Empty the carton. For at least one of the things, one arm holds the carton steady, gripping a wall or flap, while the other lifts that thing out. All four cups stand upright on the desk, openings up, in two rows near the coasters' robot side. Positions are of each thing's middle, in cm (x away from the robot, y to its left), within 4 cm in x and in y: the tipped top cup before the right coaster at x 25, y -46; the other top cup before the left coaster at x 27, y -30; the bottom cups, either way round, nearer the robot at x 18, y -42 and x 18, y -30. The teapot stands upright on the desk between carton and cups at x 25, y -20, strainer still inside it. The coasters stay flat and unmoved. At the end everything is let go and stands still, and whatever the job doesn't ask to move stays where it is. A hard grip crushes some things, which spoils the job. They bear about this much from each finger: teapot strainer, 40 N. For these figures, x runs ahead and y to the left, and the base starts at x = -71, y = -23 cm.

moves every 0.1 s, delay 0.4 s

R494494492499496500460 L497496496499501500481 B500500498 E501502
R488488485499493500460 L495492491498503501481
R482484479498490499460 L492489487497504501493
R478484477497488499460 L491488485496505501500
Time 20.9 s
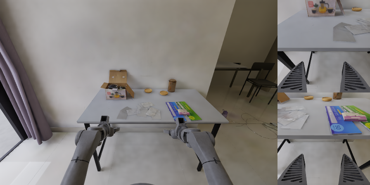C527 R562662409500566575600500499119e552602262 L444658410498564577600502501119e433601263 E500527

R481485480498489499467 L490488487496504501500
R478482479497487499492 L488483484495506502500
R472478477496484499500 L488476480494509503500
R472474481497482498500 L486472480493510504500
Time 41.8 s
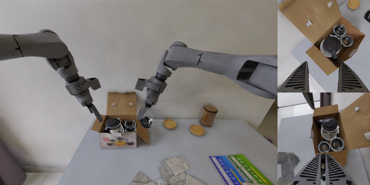C527 R503607378462592495510510599011e587536325 L439606382518597518569501428098e393501298 E500527

R523498504501500496490
R524501502501500495490
R532504501501500493490e510483495
R536503501500501493490e511480494
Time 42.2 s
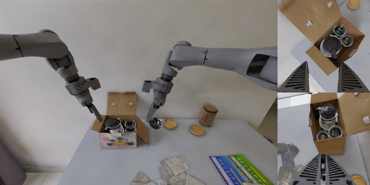C527 R515609378471596495512509599011e592530323 L439606382518597518569501428098e393501298 E500527

R522496505501500496490
R522498503501500495490
R531503501501500493490
R536504501501501493490
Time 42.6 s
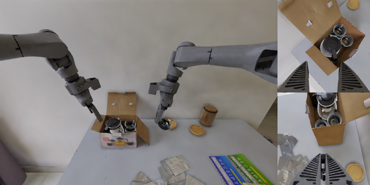C527 R528612378480598495514508599011e595526321 L439606382518597518569501428098e393501298 E500527

R524502501501501495490e506485495
R524502501500500495490e504483496
R529498505501499494490
R534500504501500493490
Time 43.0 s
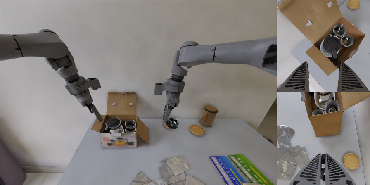C527 R538612379487599496514506599011e598522320 L439606382518597518569501428098e393501298 E500527

R523501502501501495490
R523503501501500495490
R532507501501500493490e504489496
R535508500500501493490e503488496
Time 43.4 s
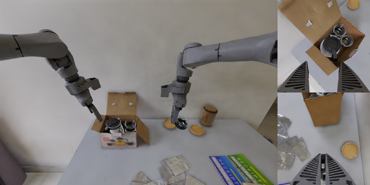C527 R552614379497600496516504599011e600518318 L439606382518597518569501428098e393501298 E500527

R520501503501500496490
R519507503501500496490
R526516503501500494490
R530520502500500494490
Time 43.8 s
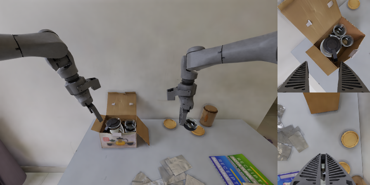C527 R565617378506600496517503598011e602516317 L439606382518597518569501428098e393501298 E500527

R520514500500500496490e500498500
R514519500500500497490e499501501
R513524503501500497490
R517532500500500496490
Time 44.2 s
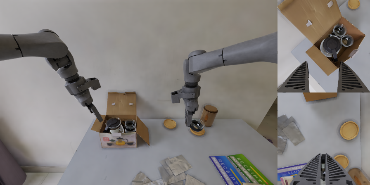C527 R574622379514599496518501598011e602515316 L439606382518597518569501428098e393501298 E500527

R512524498
R506523499
R504525500
R503525499
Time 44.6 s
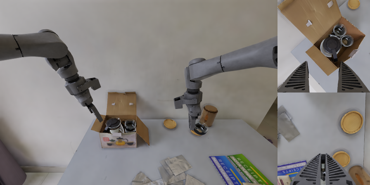C527 R581631380518598497518500598011e602518317 L439606382518597518569501428098e393501298 E500527

R502521500500500499490
R501516501
R499510501
R499508501
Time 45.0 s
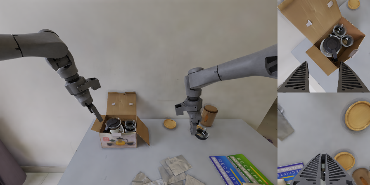C527 R584640379520598496518500598011e602523317 L439606382518597518569501428098e393501298 E500527

R499508501
R499508501
R498506502
R498506502
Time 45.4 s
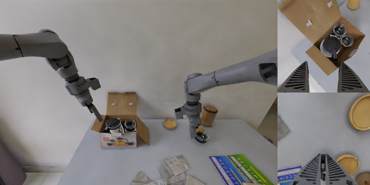C527 R584645379520598496519500598011e601527318 L439606382518597518569501428098e393501298 E500527

R498506502
R498506501
R497504501
R497502502
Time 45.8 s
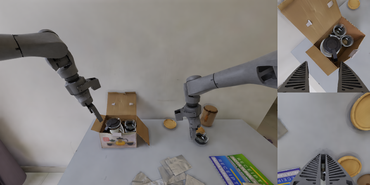C527 R585648379521598496519500598011e601528318 L439606382518597518569501428098e393501298 E500527

R498501502
R498501501
R498501501
R498501501
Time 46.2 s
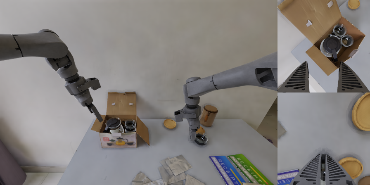C527 R584649379521598496519500598011e601529318 L439606382518597518569501428098e393501298 E500527

hold
hold
hold
R498501500500499500514
R498501501500499500514
R499501501500500500512
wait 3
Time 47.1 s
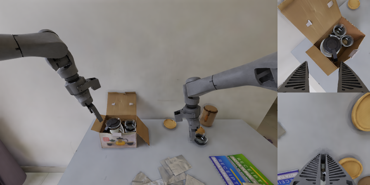C527 R584650379520598496518500598022e600529318 L439606382518597518569501428098e393501298 E500527

hold
R499498499
R498496499
R496486499
R495475500
R489461501501501501500
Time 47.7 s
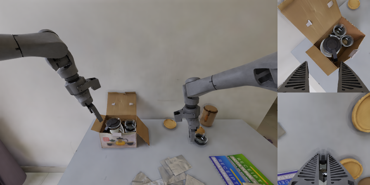C527 R584650379521598496518500598023e600529318 L439606382518597518569501428098e393501298 E500527

R485451502
R470455504501504505500
R457463506502507508500
R460477503502507507500
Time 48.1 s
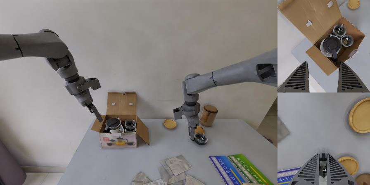C527 R581641379521598497518499598023e600525319 L439606382518597518569501428098e393501298 E500527

R466486502502507506500
R467490502501507506500
R480496500500504503500
R480496500500504503500
